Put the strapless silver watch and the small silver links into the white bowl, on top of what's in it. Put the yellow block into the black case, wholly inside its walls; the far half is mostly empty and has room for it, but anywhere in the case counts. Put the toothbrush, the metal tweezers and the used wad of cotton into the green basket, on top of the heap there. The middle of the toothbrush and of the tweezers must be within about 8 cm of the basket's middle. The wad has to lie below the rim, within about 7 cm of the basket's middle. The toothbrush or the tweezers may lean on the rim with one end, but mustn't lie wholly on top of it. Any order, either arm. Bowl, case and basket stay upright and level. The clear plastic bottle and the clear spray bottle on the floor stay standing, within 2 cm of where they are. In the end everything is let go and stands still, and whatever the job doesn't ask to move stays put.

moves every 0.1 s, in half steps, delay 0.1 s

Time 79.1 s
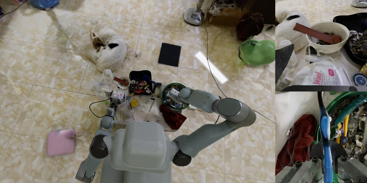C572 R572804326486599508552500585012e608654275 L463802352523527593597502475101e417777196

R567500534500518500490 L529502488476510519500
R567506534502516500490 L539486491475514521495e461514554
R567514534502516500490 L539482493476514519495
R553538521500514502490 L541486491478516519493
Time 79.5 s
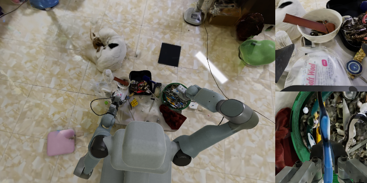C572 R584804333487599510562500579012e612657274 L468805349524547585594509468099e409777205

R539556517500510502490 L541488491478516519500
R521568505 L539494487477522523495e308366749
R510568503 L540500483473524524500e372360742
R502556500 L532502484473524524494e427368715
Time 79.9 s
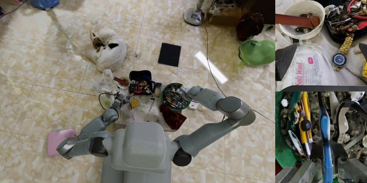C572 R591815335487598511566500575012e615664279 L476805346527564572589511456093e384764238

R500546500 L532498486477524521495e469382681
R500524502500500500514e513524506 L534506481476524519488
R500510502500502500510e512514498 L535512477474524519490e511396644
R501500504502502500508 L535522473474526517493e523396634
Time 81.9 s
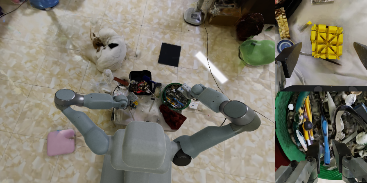C572 R591804335487598512566500575020e615658272 L495820329528594520560499420080e391713306

L499498504
hold
hold
hold
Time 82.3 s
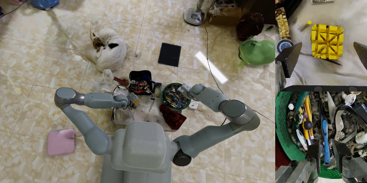C572 R591804335487598512566500575020e613657272 L495820329528594520560500420080e393709307

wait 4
L500514500500502500500
L500528498500506500500
L498534496e521488520
L496532497e527480523
L494524501
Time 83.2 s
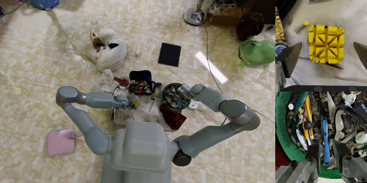C572 R591804335487598512566500575020e613657272 L496824329529594520558499418080e395709309

L494518501
L498510500500500502460
L500506498500500500460e520478514
L500504498500500500460e522470513
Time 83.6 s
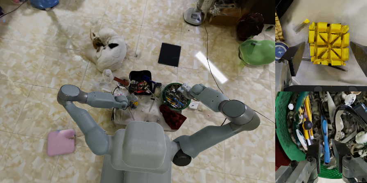C572 R591804335487598512566500575020e613657272 L496827329528594520558500418064e397707311

L494502499500500502460
L496500501500500502460
L498498498500500502460
L498478498e506470499
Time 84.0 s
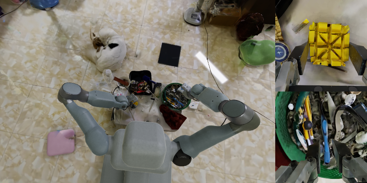C572 R591804335487598512566500575020e613657272 L495827329528594520558500418057e400703313

L500458500e501454494
L504428516
L504408528
L508436527
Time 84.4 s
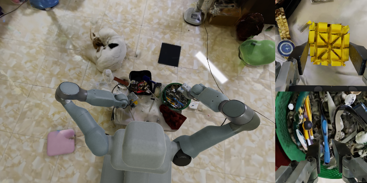C572 R591804335487598512566500575020e613657272 L495818330527594519558500418057e400696311

L506474513e501478494
Le504490499
hold
hold
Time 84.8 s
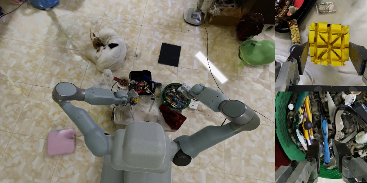C572 R591804335487598512566500575020e613657272 L496812333527594520558501418057e399691309

hold
L505490520498508500490
L506480544498514500490
L508476574502516502490
L508478576502518502490e542450513
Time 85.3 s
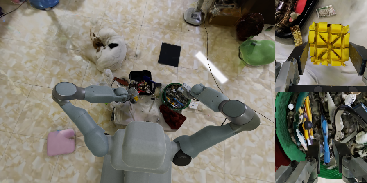C572 R591804335487598512566500575020e613657272 L497810337529594516551499414057e401689309

R475500493500506500500 L508482578502520502490e552444515
R450500486498512500500 L501488583502520504490
R428500477498514500500e474486514 L501494583502518502490
R426500477500514500500e468482518 L503498582502518500490
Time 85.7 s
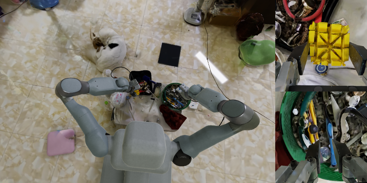C572 R585804334488598512572500570020e612656273 L499807350530595511537499407057e409682313

R426500473498514498500 L504502578500518500490e564474524
R426500475498514498500 L504502578500518502490e572474525
R424500476498514500505 L499498583504520503490
R426502473498514500505 L501498583504520499490
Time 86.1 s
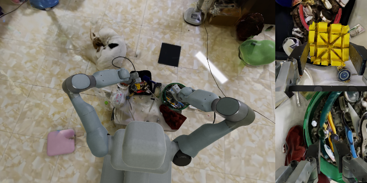C572 R572804331490599513580500560021e606654277 L501806364532595506522499402057e420679317

R426500473500514500511e457488526 L504502578500520500490
R424500476500514500508e453488526 L504502580500518500490
R428500475498514500505 L507504582502518500490
R428500475500514500500 L504508578504520498490
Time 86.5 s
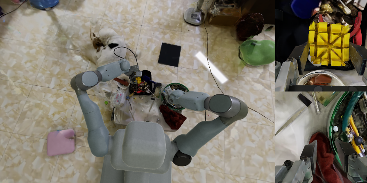C572 R558804326492599514587500549031e598652282 L503806378533594501506499400057e429682322

R426500475500514500500 L503528568502516498490
R426502473498512500500 L500544559502512500490
R426500477500514500500e494524531 L498560534502506500490e515568520
R426500477500514500500e507536535 L498566516e500566516
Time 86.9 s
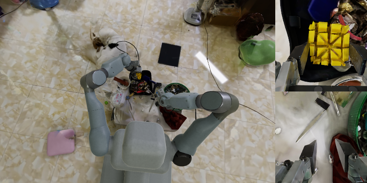C572 R544804323495599515593499538031e591653288 L504812389534594498494500400057e437691327

R420504474501514504500 L501558504
R424508476500514502500 L502544502
R432520474500512500500e581654568 L502522504500500500514
R422530474497514506500e557660567 L502510502500500500510
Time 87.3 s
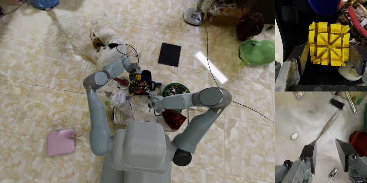C572 R532805319498598517596497527031e593664297 L504822390534594498494500400057e437700329

R430544477497512506500 L500500502500500500508
R443552483499510504500 Le490510499
R462560487500508500500e477592543 L500476500e481498496
R470556490e494602533 L502460500
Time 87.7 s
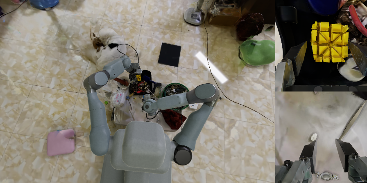C572 R520814316497598517598499518031e596687308 L504822390534594498494500400065e437701329

R478540487496504502500 L504462501
R485522496 L502466502
R490514501502502500500e512554502 L500468500
R492512499e520564499 L500468502
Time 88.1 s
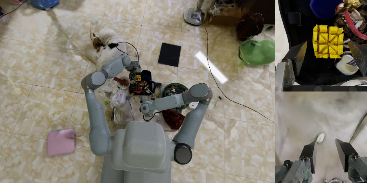C572 R517821314498599517599499516031e595700312 L504815390534594498494500400065e435698328

R491512493498504502500 L500474500
R492508499 L500478498e485498496
R496506502e515538494 L500482500e485500496
R496504502e517542494 L504484499
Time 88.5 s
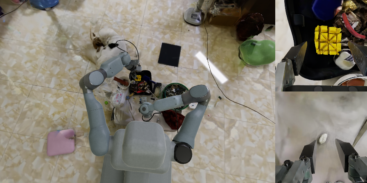C572 R515823314498598517599499515031e597708312 L504810391534594498494500400065e433695327

R496506499 L502486498
R496504501 L500484500
R498504502 L498486502
L500494500
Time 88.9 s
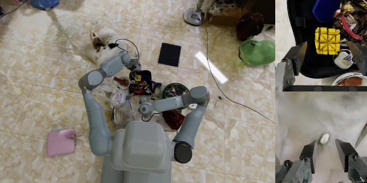C572 R515825314498599517599500515031e598713312 L504807390534594498494500400065e432694327

Re506510497
Re506508497
hold
R501496504
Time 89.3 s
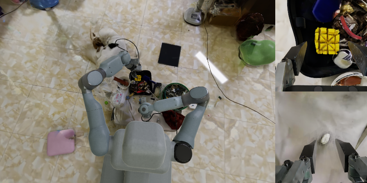C572 R514825313498599517599500515031e598715312 L504807390534594498494500400065e432694327

R501496504
R501498504
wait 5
R500510502
R500524500
R500528498
R499522496
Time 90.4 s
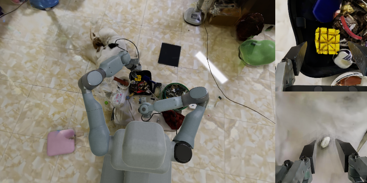C572 R514827314498598517599500514031e598716312 L504807390534594498494500400065e432694327

R500512498500500500478
R499506496500500500478
R498504496500500500484
R498502496
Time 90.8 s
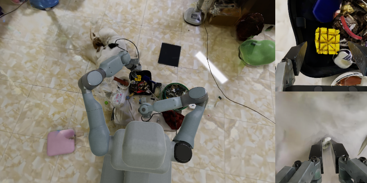C572 R515829314498598517599500514012e598717312 L504807390534594498494500400065e432694327

R498500498
R500498498
R500478498
R500458498
R509426507
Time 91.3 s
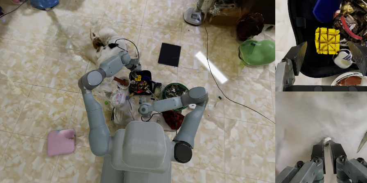C572 R515827314498599517599499514009e598715312 L504807390534594498494500400065e432694327

R522408511
R516436512
R503476506e517496490
Re506510497
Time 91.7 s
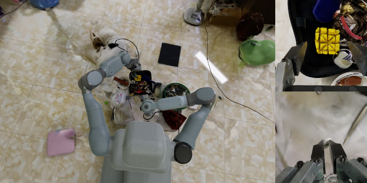C572 R518814316498598518599499514009e603708309 L504807390534594498494500400065e432694327

R498500496
hold
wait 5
R517484508500502500500
R536466513500504500500
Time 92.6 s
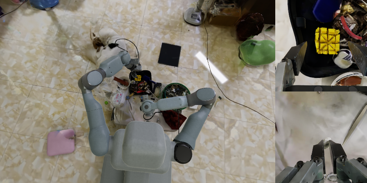C572 R518814315498599517599500514009e605708308 L504807390534594498494500400065e432694327

R549456524500506500500
R554456525500506502500
R560466529502508502500e562488448
R562474528502508500500e558494446
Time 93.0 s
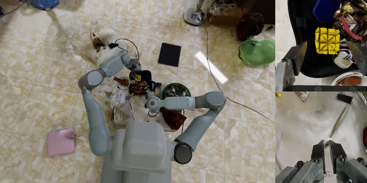C572 R528806319498599517599500511009e615704300 L504807390534594498494500400065e432694326

R564486528500508500500 L505500475
R566492530500508500500 L510500450
R571498533500510500500 L517496429
R571500531500510500500 L519496425500504500500
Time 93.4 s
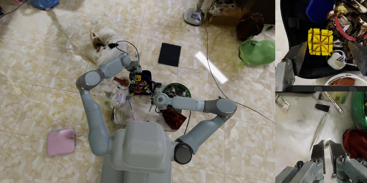C572 R541804324499599517600500506009e625704289 L505807385534594499495500400065e429692325

R571500531500510500500 L518496423500504500493e464490485
R569500531500508500500 L518498423498504500493e466494486
R571500531502508500500 L520496423498504498492
R573500531502510500500 L520496423
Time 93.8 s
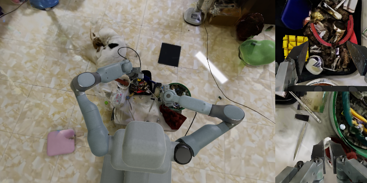C572 R555804330500599517600500501009e633704279 L508807370534594498494500400060e422690322

R570502529500510500500 L518496423500502500495
R571500531500510500500e517490463 L518498423
R571500531500510500500e514488466 L518498423500504498495
R575500533500508500500 L516498423e497478490
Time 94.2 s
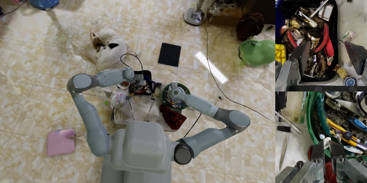C572 R568804335500599517600500496009e637704270 L511807356534594498493500400055e419688320

R575500531500508500500 L516496423498502500495e505472491
R573500531500510500500 L513498426
R571500531502510500500 L513500426500504502495
R573500531502510500500 L514500424
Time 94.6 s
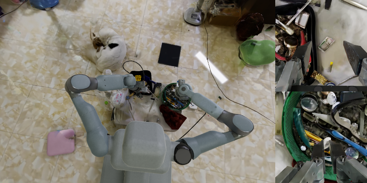C572 R582804341501599517600500491009e640704264 L514807342534594498493500400050e418684319

R572506529500510500500e502486488 L516498423500504498494e518470496
R570514529500510500500e499482496 L516498423e526462497
R559536523500508498500 L509500426500504502495
R542554517 L511500426
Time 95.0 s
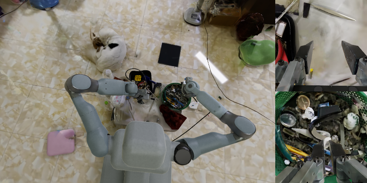C572 R595806347502598518599501485009e640703262 L517807328535594497492500400044e421680318

R521570505 L514500424498502500490
R508574499 L516500423498502500491e538470501
R501564496e488496532 L516502421500504500493e551464502
R501550496e488488530 L509502428
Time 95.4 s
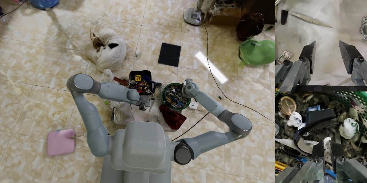C572 R598818348502598518599501484009e640705265 L521807313535594497491500400036e425678319

R506524501500500498516 L509512426
R504508501500502498516 L513520428e548504516
R502500502500502500512 L511536432e555516523
L506548441
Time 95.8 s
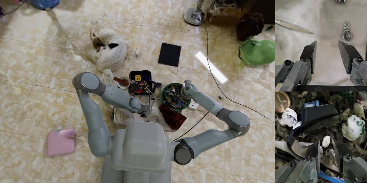C572 R599823348503598517599500483023e638703268 L523809300535594498490501400034e433678321

R502470500e496468499 L504558449496502502500
R502446502e497456492 L505558457
R501452506 L503540479
R501462504 L500524488e498538512
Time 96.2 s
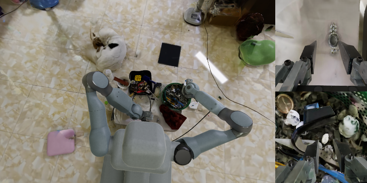C572 R599817348502598517599501483025e638699267 L525819291534594496489500401034e441686326

R500464498 L501516494e491534509
R500462502e497470492 L503514492
R498468502e494468497 L503510496
R500474502 L502508498
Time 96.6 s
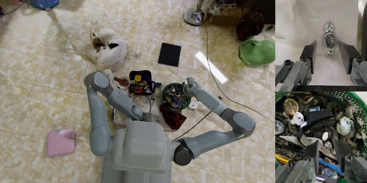C572 R599810348502599517599501483025e638695265 L525823289534594496489500401034e441691328

R500480502 L502508498
R500484500 L500508498
R500484500e492474501 L500508498e494516503
R500484500e490470501 L500508498e494516503
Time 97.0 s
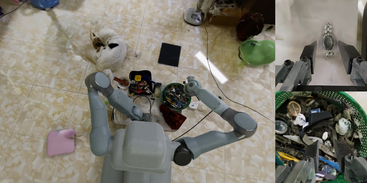C572 R599806348502599517599501483025e637692264 L525824289534594496489500401034e442693328

R502482502 L502506498
R502490500
R500496500
Re494488503
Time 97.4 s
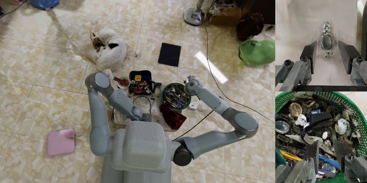C572 R599804348503598517599500483025e636689264 L525825288534594496489499401034e441695329

Re494488503
hold
hold
hold
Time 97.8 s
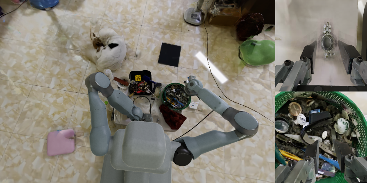C572 R599804348503599517599500483025e636688265 L525825288534594496489500401034e441695329

hold
L500510500
L500520500
L498522498
L498518498
L498510500500502500465e492516501
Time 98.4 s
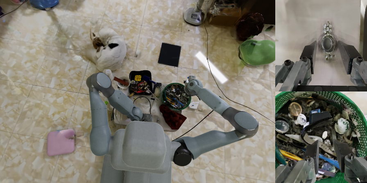C572 R599804348503599517599500483025e636687265 L525828288534594496489500401034e442697329

L498504500500502500465e488514502
L500500500500500500476
L500500500500498500478
L498498500500498500478
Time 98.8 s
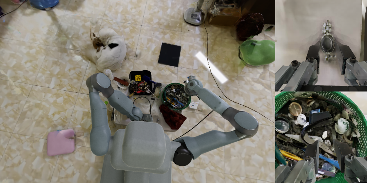C572 R599804348503599517599500483025e636687265 L525829288534594496488500401023e441699329

L498496498500500500478
L498476498
L500458498
L496426513
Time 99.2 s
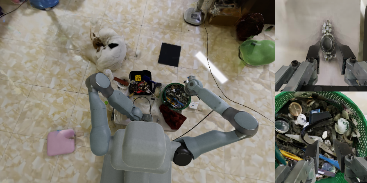C572 R599804348503599517599500483025e636687265 L525826288534594496489500401023e440697329

L487406524
L493436523
L501476508e497470490
L499498496e508488497
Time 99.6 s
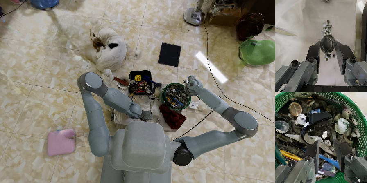C572 R599804348503599517599500483025e636687265 L524814292534594497489501401023e433686325

hold
L496500497
hold
hold
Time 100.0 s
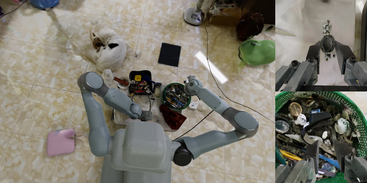C572 R599804348503599517599500483025e636687265 L523814292534594497488500401023e434685324

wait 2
L488486520498490502490
L479474539499482504490
L473468558501476504490e476444471
Re491480507 L472470562501474504490e483438466
